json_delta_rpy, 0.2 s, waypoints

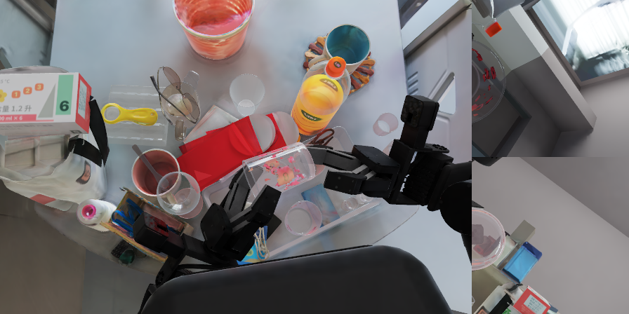R 271 -117 294, 14 94 31, 63 16 -76, 78. L 260 -34 301, 66 -64 39, -63 -19 76, 68. Camera 159 20 898, 23 -3 -97, -14 -99 0

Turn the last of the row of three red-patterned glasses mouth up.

{"right": {"position": {"x": 1.0, "y": -25.9, "z": -3.9}, "rotation": {"roll": -5.5, "pitch": -2.3, "yaw": 1.1}, "grip": 0.75}, "left": {"position": {"x": 5.4, "y": -11.7, "z": -2.0}, "rotation": {"roll": 6.6, "pitch": -1.2, "yaw": -2.9}, "grip": 0.51}}
